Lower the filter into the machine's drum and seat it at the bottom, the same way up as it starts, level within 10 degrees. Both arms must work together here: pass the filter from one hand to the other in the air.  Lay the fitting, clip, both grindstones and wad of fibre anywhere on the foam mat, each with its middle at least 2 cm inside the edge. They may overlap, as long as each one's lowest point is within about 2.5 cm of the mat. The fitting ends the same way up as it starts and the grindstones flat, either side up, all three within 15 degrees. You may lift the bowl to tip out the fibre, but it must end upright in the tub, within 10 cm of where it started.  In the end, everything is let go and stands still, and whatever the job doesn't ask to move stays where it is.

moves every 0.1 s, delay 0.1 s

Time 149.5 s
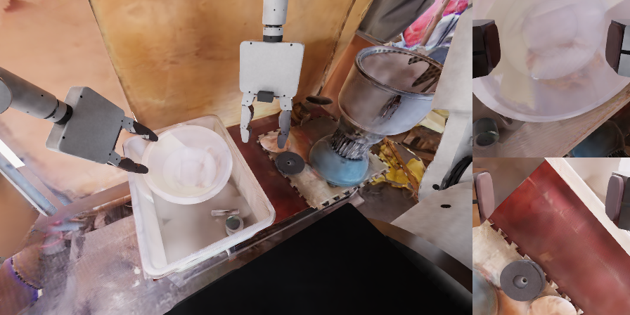C548 R523615369502598481405507529101e582485340 L427626368522588541523454586101e373580265 E471548

R461572451505465500500e467521512
R459566440503465503500e468522512
R461555433500467506500e472521510
R470539439499474506500e479517507
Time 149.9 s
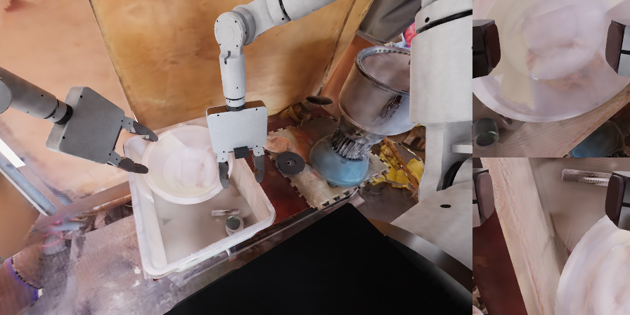C548 R506645349506599491402504480101e569493345 L427626368522588541523454586101e373580265 E471548

R482522461499485504500e487511504
R494508483499494501500e495504502
R499501496
R500500500
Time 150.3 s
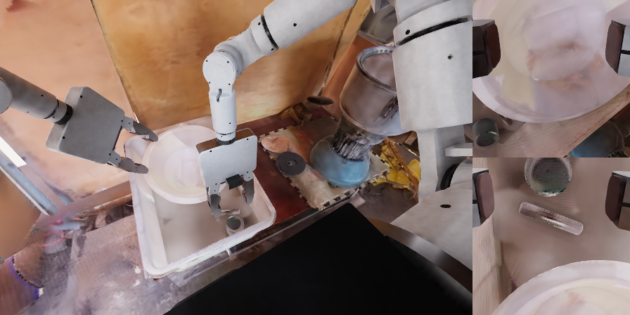C548 R499653334503600491408500461101e564498347 L427626368522588541523454586101e373580265 E471548

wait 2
R500506499
R501512498
R502514497
R503514497
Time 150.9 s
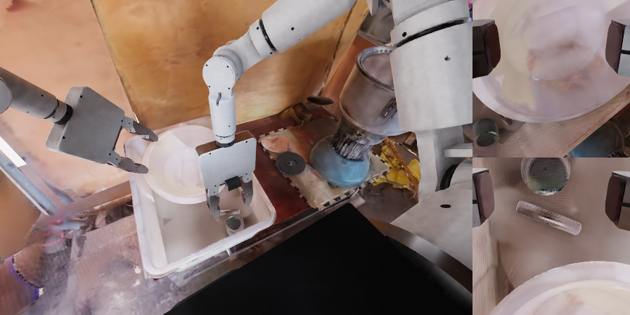C548 R499656334503600491408499460101e563499348 L427626368522588541523454586101e373580265 E471548

R503514497e500510508
R502513497e500511509
R501513496
R502509498
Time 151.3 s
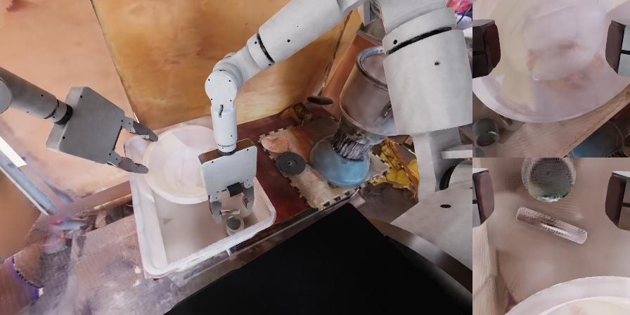C548 R500662333503600491408500460101e561503350 L427626368522588541523454586101e373580265 E471548

R502509499
R501513499
R501514498
R501514498
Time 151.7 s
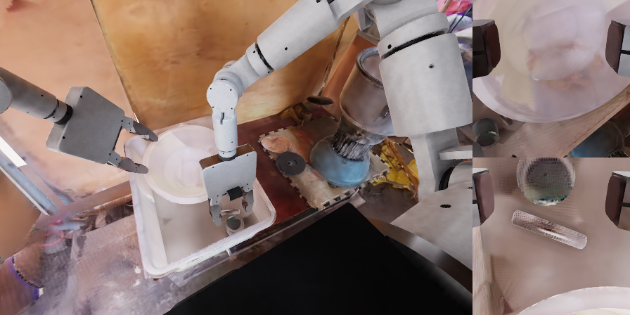C548 R500666333503600491408499460101e560505351 L427626368522588541523454586101e373580265 E471548

R501511498e500510508
R502511498e501511508
R500513498
R501514498
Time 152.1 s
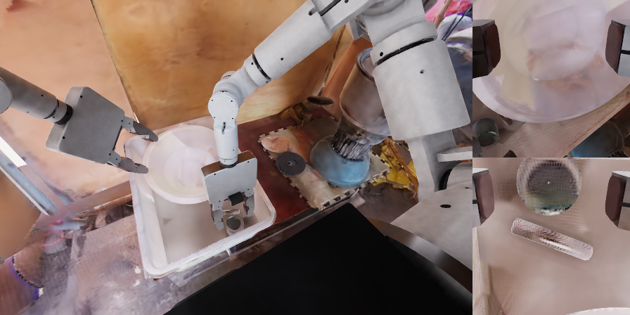C548 R501672332504600491408500460101e558509353 L427626368522588541523454586101e373580265 E471548

R501514498
R502511499
R501511498
R501513498
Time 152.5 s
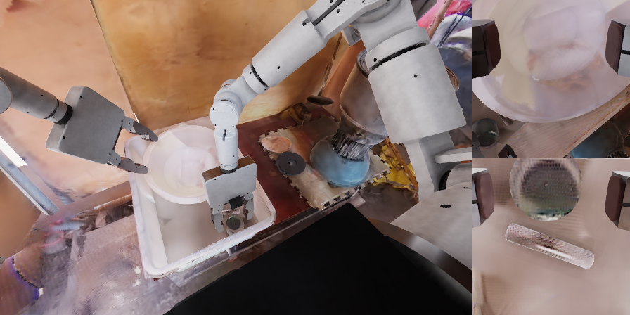C548 R500677331503600491408499460101e556512354 L427626368522588541523454586101e373580265 E471548

R502514498e498510505
R501514498e498510505
R501514498
R501510499
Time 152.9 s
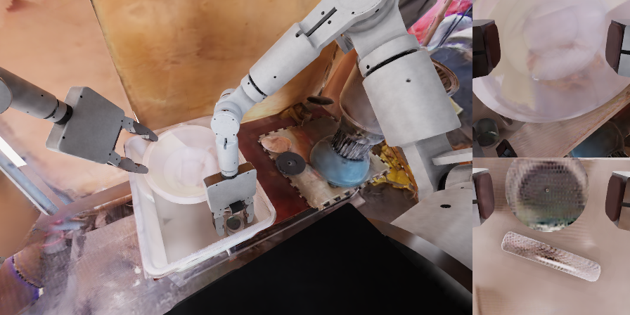C548 R501683331503600491408500460101e555516356 L427626368522588541523454586101e373580265 E471548

R501507499
R501507499
R501504499
hold
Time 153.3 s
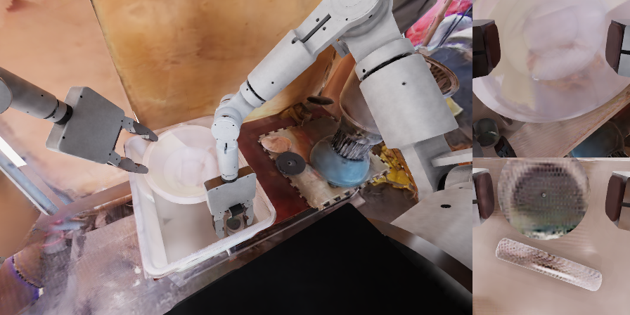C548 R501686330503600491408499460101e553518356 L427626368522588541523454586101e373580265 E471548

R501500500500501500462
R500500500500501500462
hold
R500500500500500500505
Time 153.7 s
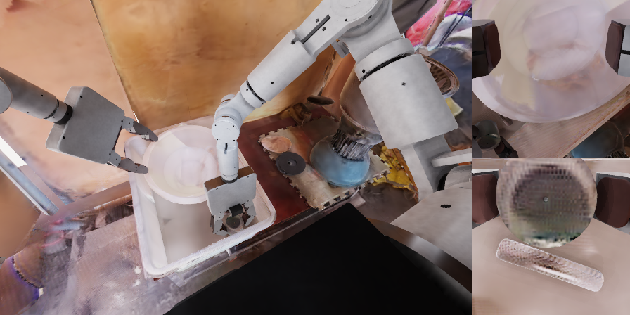C548 R501686330503600491408500461059e553518356 L427626368522588541523454586101e373580265 E471548

hold
hold
hold
hold
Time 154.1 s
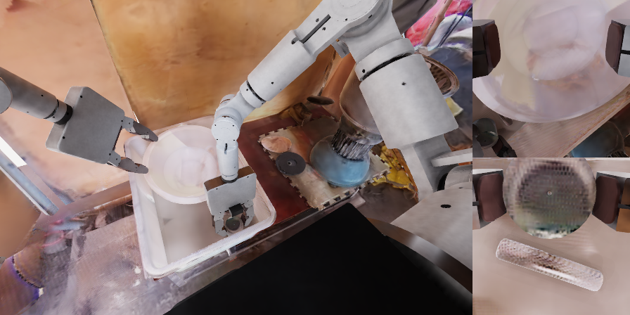C548 R501686330503600491408499461065e553518356 L427626368522588541523454586101e373580265 E471548

R500500500500500500505
hold
hold
hold
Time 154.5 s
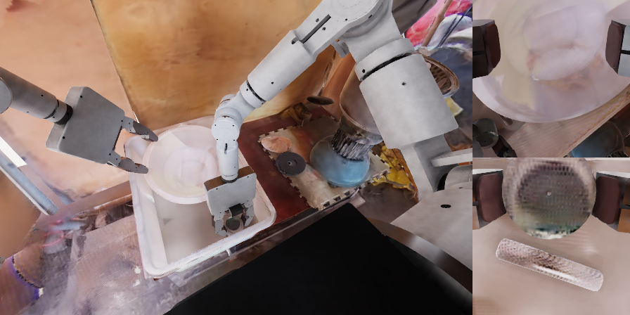C548 R501686330503600491408499461064e553518356 L427626368522588541523454586101e373580265 E471548

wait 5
R500494500
R501488499
R500491500
R499490501
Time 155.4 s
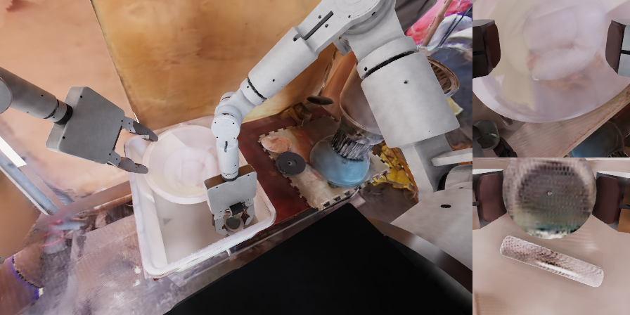C548 R501684330504600491408500461064e554516356 L427626368522588541523454586101e373580265 E471548

R499487501
R499486502
R499486502
R499486501
